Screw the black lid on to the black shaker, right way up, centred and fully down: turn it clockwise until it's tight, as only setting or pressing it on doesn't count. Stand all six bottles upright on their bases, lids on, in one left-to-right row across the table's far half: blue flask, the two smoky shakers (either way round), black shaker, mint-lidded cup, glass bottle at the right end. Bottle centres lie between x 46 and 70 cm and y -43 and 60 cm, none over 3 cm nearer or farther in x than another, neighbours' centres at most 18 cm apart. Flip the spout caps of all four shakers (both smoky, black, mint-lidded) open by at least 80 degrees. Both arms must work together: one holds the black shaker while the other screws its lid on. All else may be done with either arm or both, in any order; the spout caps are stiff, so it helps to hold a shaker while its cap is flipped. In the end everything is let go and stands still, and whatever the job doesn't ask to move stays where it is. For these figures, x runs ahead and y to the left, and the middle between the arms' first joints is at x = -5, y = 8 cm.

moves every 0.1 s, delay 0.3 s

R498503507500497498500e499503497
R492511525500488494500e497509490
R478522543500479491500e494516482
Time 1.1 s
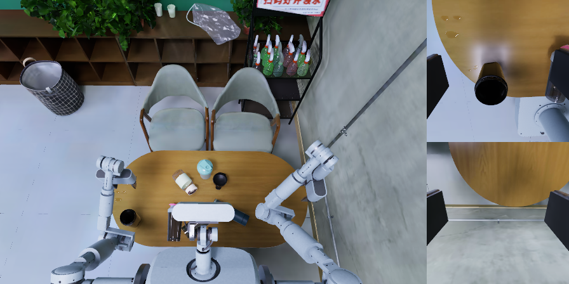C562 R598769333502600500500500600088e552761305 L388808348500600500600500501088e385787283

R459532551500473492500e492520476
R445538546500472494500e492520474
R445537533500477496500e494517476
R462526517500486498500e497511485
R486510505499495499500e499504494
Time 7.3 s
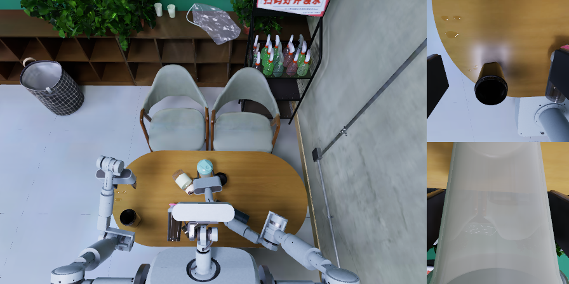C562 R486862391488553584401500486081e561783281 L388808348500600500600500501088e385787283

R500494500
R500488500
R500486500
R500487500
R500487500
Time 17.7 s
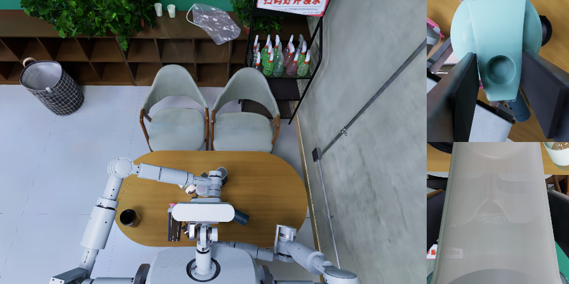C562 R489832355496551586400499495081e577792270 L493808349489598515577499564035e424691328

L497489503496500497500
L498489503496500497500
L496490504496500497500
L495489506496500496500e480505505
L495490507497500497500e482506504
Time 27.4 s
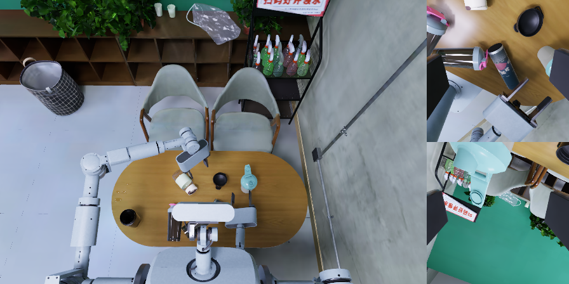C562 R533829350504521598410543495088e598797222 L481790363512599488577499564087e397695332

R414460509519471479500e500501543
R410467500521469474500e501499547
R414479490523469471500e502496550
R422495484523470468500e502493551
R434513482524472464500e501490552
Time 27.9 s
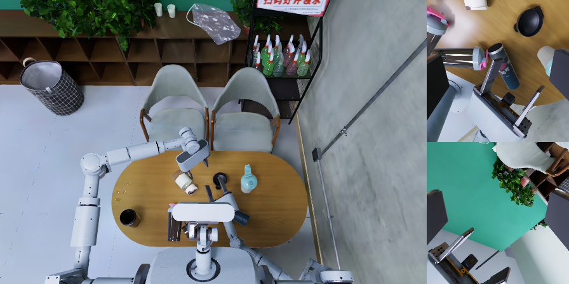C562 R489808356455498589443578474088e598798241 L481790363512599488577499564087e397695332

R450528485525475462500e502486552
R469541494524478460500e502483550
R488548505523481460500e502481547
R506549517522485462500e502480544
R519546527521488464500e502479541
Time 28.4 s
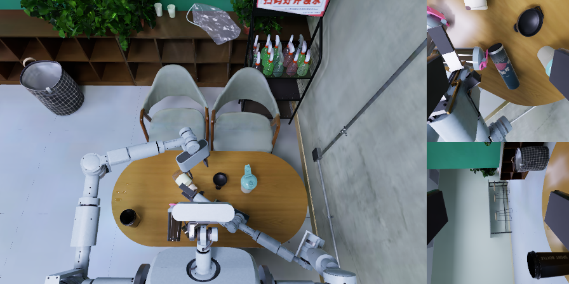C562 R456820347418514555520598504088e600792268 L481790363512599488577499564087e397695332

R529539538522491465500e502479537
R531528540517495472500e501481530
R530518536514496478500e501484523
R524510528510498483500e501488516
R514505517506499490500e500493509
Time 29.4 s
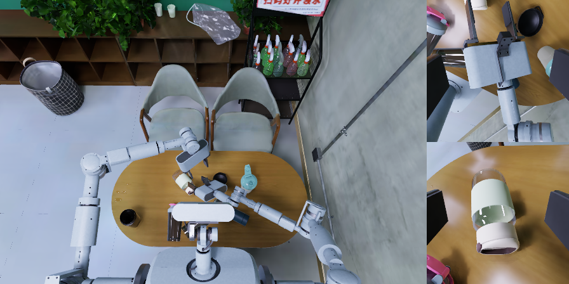C562 R473847368436555553577540551088e599778293 L481790363512599488577499564087e397695332

R494507497502499496500e490501500
R480523491505494484500e466498507
R468532488509489471500e441491514
R466523494514488467500e429484515
R471506501516490470500e434481511
R481496504512493481500e456485506
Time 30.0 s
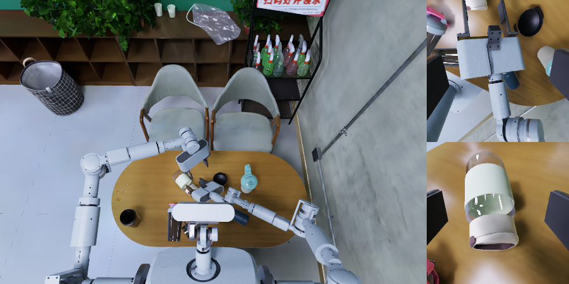C562 R468855366444564553579522557088e592778295 L481790363512599488577499564087e397695332

R489495501505497494500e483494502
R498499500
hold
hold
hold
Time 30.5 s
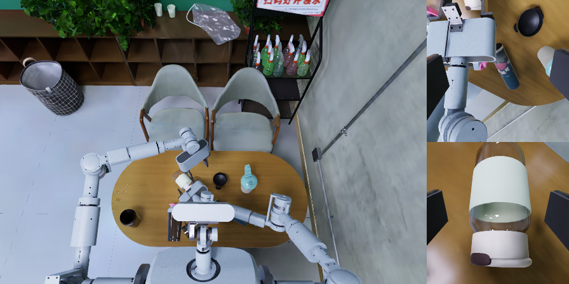C562 R458858366462570560572482567088e567771299 L481790363512599488577499564087e397695332

R499505504
R498510507
R498511508
R497510508499501500500
R497511507
R497509506
R497508506
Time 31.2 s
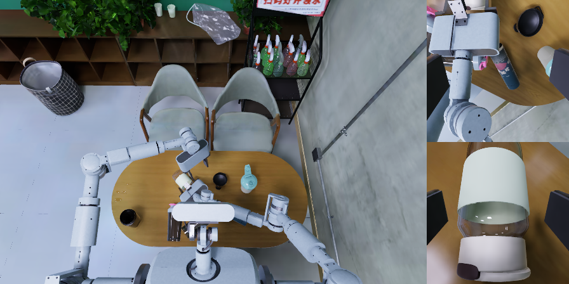C562 R458862370463571560572481567088e564771298 L481790363512599488577499564087e397695332

R496509507e484501491
R495510508e481500491
R495511507
R495508507
R496507506
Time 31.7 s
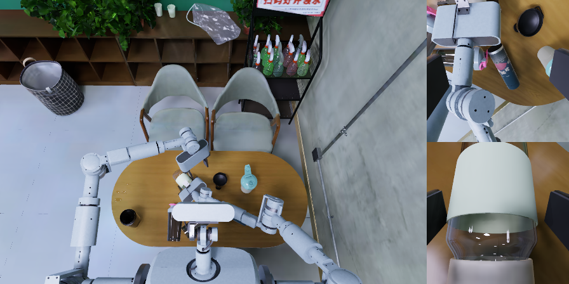C562 R456867375463571560572482566088e556769296 L481790363512599488577499564087e397695332

R498505504
R498503502
R498502502
R499501501500500500460e496502495
R500500500500500500460e500504496
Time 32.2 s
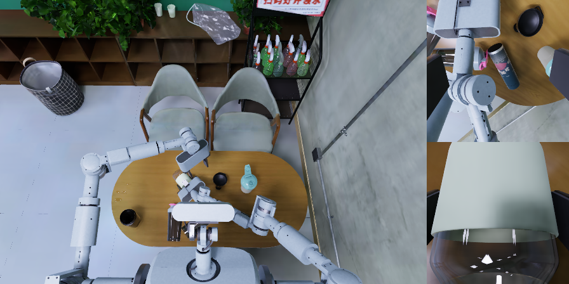C562 R454871377463571560572482566088e548767294 L481790363512599488577499564087e397695332

R500501499500501500460
R501500500500500500460
R500500500500500500460
R500494500
R500500500
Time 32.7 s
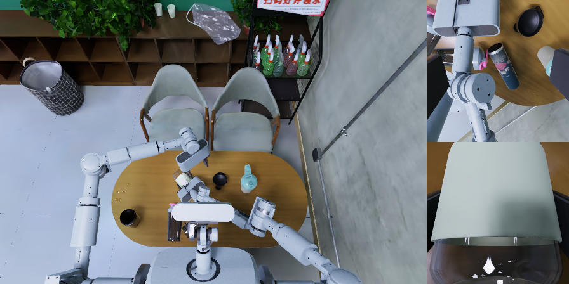C562 R453871377463571560573482566080e546767293 L481790363512599488577499564087e397695332

R500500500
R500497500
hold
hold
hold
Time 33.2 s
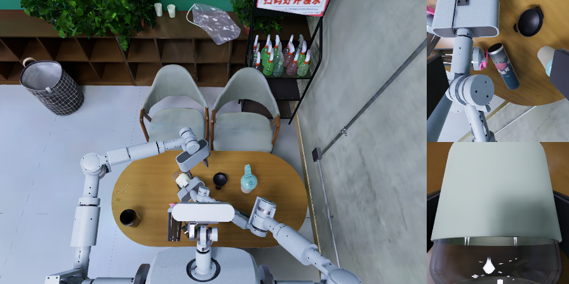C562 R454871376463571560573482566080e547767293 L481790363512599488577499564087e397695332

hold
hold
hold
hold
R502495497
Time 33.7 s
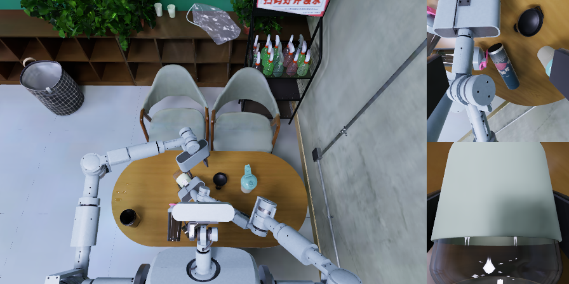C562 R454871377464571560573481566080e549768293 L481790363512599488577499564087e397695332

R504490495
R504492497
R504493497
R505490495
R504492496
R504492496
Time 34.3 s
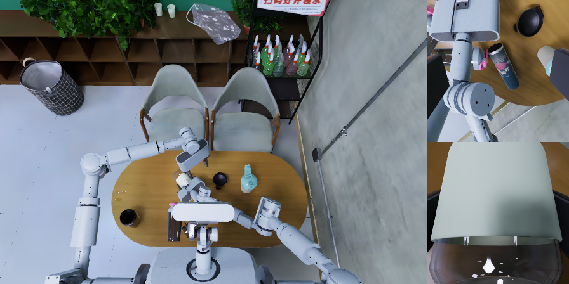C562 R456867375464571560573482566080e555770294 L481790363512599488577499564087e397695332

R505490495e515508497
R503493497e510507496
R501498499
hold
hold
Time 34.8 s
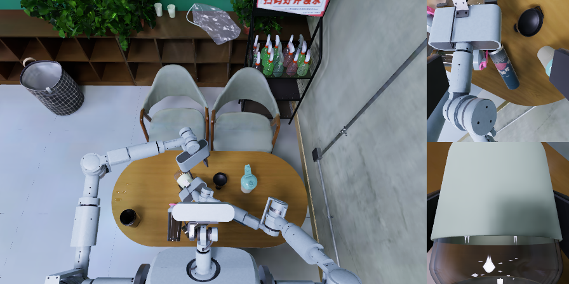C562 R457861373463571560573481566080e562773294 L481790363512599488577499564087e397695332

hold
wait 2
R500498500500499499490e501499501
R499493498502497497490e502497504
R499486497504495494490e504495507
R498480495505493491490e504492511
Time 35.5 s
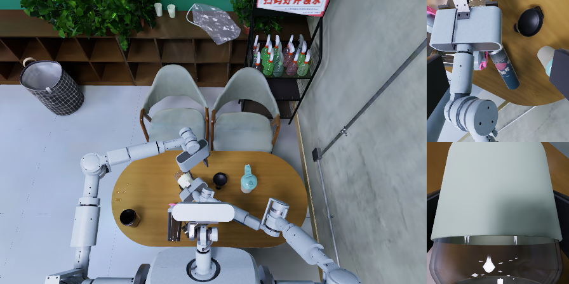C562 R458862372464571560572481567080e563773295 L481790363512599488577499564087e397695332

R499476492507491489490e505489514
R503473488509489486490e508486517
R508472483510487483490e508483519
R514472479510486480490e509481521
R524474475511486477490e509478522
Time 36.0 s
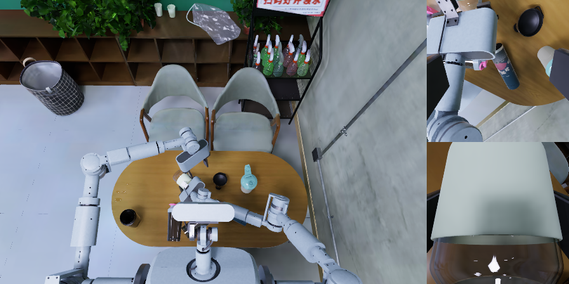C562 R458851368469571563556461573080e565768301 L481790363512599488577499564087e397695332

R535477473512485475490e510475523
R546479473512485472490e511472524
R558480475513485470490e511470523
R569479478513485469490e512468522
R580476482513487467490e511467521
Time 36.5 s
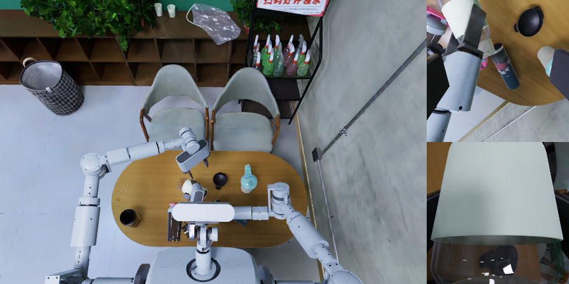C562 R475838353484569571509430571080e570756312 L481790363512599488577499564087e397695332

R586471487514488466490e509466519
R590466492514489466490e509465518
R591459497513491466490e509465516
R587453500513493467490e508466513
R581448502513494469490e507468511
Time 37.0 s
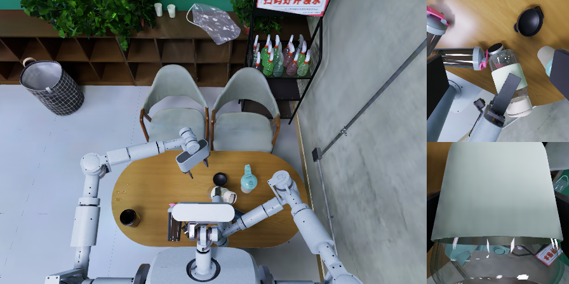C562 R520824344505552585446430546080e576739323 L481790363512599488577499564087e397695332

R573447502511494471490e507470509
R562448502510496474490e506472507
R551451501509497478490e504478505
R538459501507498482490e504482504
R527470501506499487490e502487502
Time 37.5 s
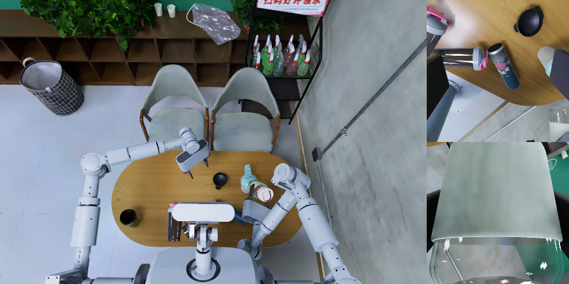C562 R563796344518524595410466526080e580723329 L481790363512599488577499564087e397695332

R515483500503499493490e501493501
R505494500e501496501
hold
hold
hold
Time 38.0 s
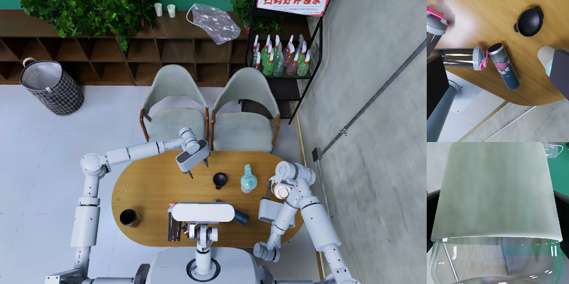C562 R576783345519513597404483521080e581716331 L481790363512599488577499564087e397695332

hold
R500503501e500501500
R499511504498499500490e500501500
R498522508495498500490e501500500
R499531511493498499490e502500500
R499539514492498499490e502501500
R500544516491497499490e502501500
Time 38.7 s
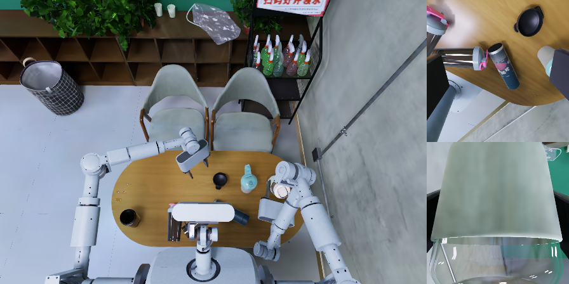C562 R575788346517517597403484520080e581716331 L481790363512599488577499564087e397695332

R501548518490497498490e502500500
R502551519489496498490e502500500
R504552519488496498490e503500501
R506552519488496498490e503499501
R507549518488496498490e503500501
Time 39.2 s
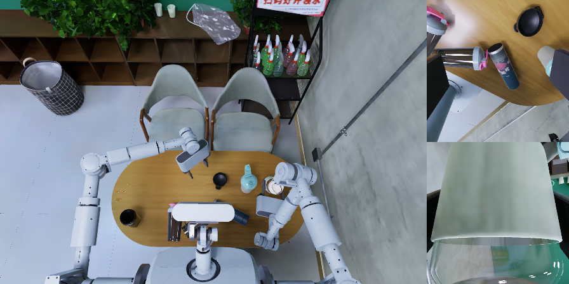C562 R574814355512536593402489516080e583716331 L481790363512599488577499564087e397695332

R508546517488496498490e503499501
R509542516489496498490e502499501
R510536515489496498490e502499501
R509531512490496498490e502499501
R509525511492496498490e501501500
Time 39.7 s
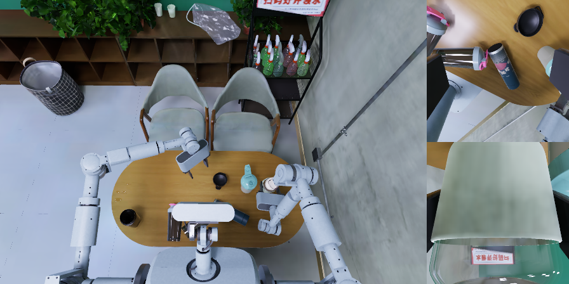C562 R578842363506557582401496510080e584716331 L481790363512599488577499564087e397695332

R508520508494497499490e501501500
R506513506496498499490e501501500
R503507504e501500500
R501502502e500500500
hold
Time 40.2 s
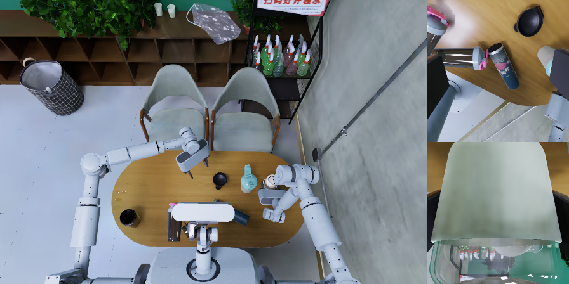C562 R582855368502569572400500504080e585715331 L481790363512599488577499564087e397695332

hold
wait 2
R500506499499500500506
R500512499
R501512500
R501509499e514510498
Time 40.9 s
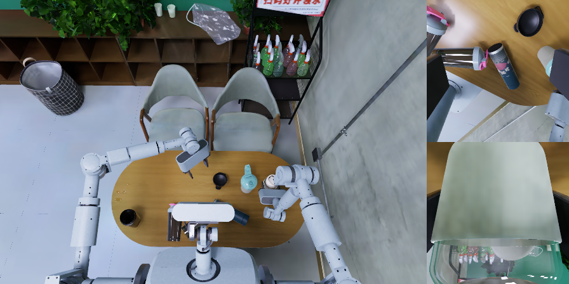C562 R582857368502570572400500503080e586717331 L481790363512599488577499564087e397695332

R500506499e515507499
R501503500500501501514
R501500500500500501508
hold
hold
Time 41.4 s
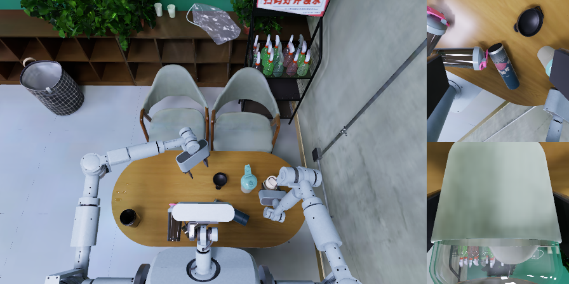C562 R583861368503570571400500503083e589721331 L481790363512599488577499564087e397695332

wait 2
R500497495
R499493491
R499491489
R500491489
R500492489
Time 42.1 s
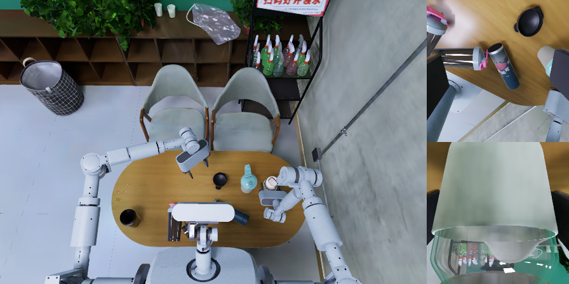C562 R583860366502570572400500503088e589720331 L481790363512599488577499564087e397695332

R499493490
R500492490e509497500
R500491490e510496500
R501492490
R499492489
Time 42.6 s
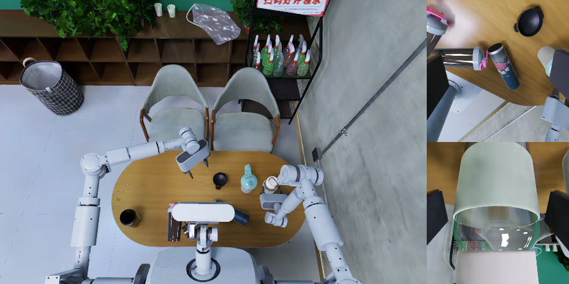C562 R582855360502570572400500503088e590717331 L481790363512599488577499564087e397695332

R499491489
R500492490
R500496495
hold
hold
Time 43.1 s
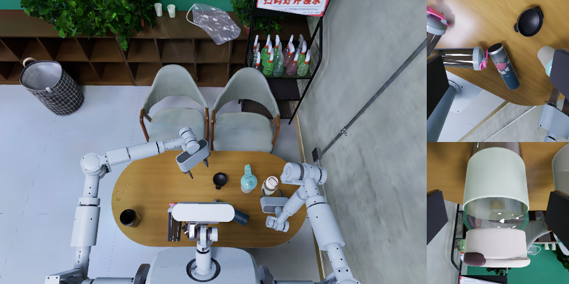C562 R582850355502570572400500503088e592715331 L481790363512599488577499564087e397695332

hold
R490500490495507508500e507493500
R460497467484521526500e522476500
R430483455477529538500e532464498
R435475468482521531500e526469497
R471485491493508513500e511485498
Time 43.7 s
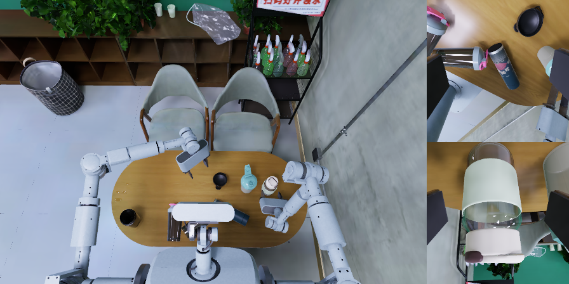C562 R574850347499578562404483520088e594711331 L481790363512599488577499564087e397695332

R497496500
hold
hold
hold
R496505494498504503500e505507499
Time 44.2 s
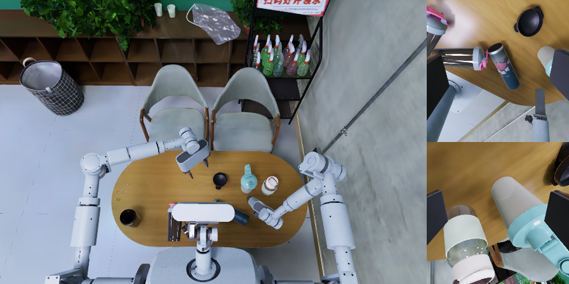C562 R557844339487585551417462542088e603704330 L481790363512599488577499564087e397695332

R485517479490514511500e519521496
R472527463481526521500e536537490
R464529458476537527500e548549482
R461525463473544530500e554554473
R465516477472547531500e556552465
R476509494474547528500e553545460
R490505508479542523500e545536460
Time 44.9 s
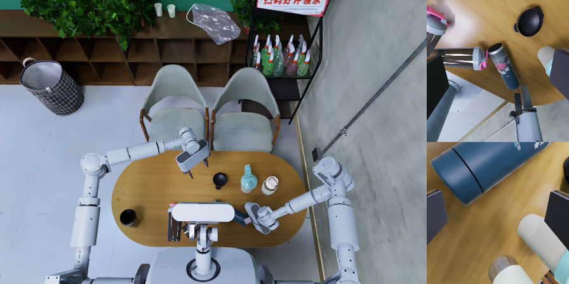C562 R541855321471591529472463589088e621721323 L481790363512599488577499564087e397695332

R500503514485533518500e535525466
R505502511491520510500e521513479
R504501504497507503500e508504492
hold
hold
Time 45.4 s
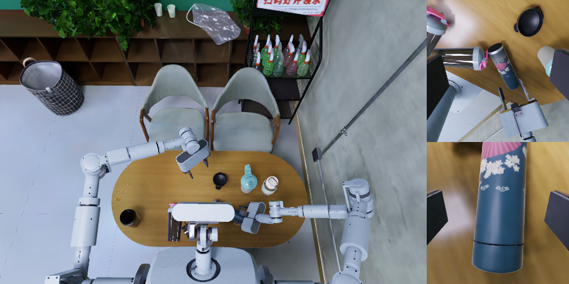C562 R534858323453585523542498591088e641738307 L481790363512599488577499564087e397695332

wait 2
R497505501
R494510502
R493511503
R493511503
R493512503
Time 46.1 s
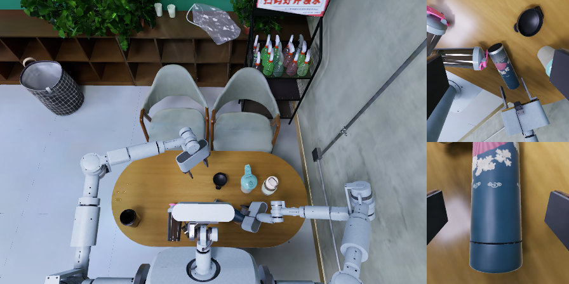C562 R534860324453585524546500589088e642741305 L481790363512599488577499564087e397695332

R493511502
R493511503
R493511503
R493511503
R494511503
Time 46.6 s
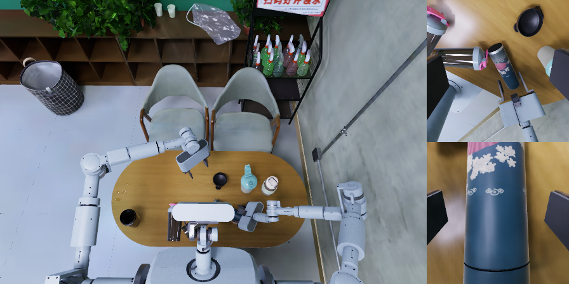C562 R530866326453585524546500589088e637745306 L481790363512599488577499564087e397695332

R494511502
R494510502
R496507501
R498504501
R498503501
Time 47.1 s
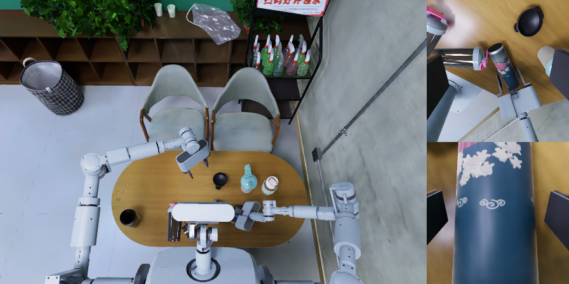C562 R527872328453585524546500589088e633749307 L481790363512599488577499564087e397695332

R499501500500499500460
R500500500500499500460
R500500501500500500460
R500500500500500500460
R500500500500500500460
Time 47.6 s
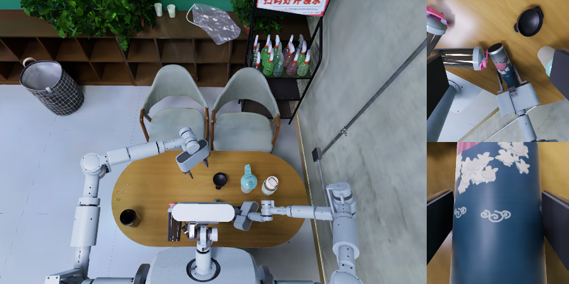C562 R526873328452585524545501589065e631750307 L481790363512599488577499564087e397695332

R500500500500500500460
R500494500
R500488500
R500486501
R500486501
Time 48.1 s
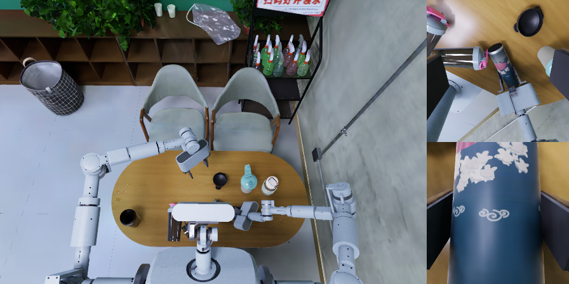C562 R526873328453585523545501589065e631749308 L481790363512599488577499564087e397695332

R500486501
R500487500
R500493500
R499498500
R500499500
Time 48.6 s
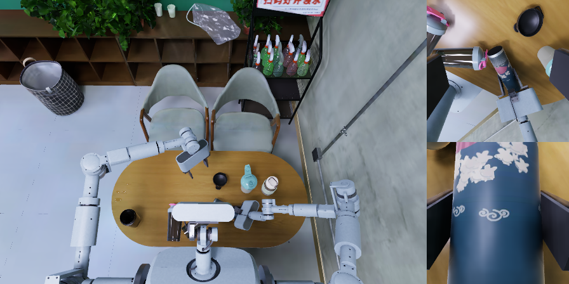C562 R526866328453585523545500589065e633746309 L481790363512599488577499564087e397695332

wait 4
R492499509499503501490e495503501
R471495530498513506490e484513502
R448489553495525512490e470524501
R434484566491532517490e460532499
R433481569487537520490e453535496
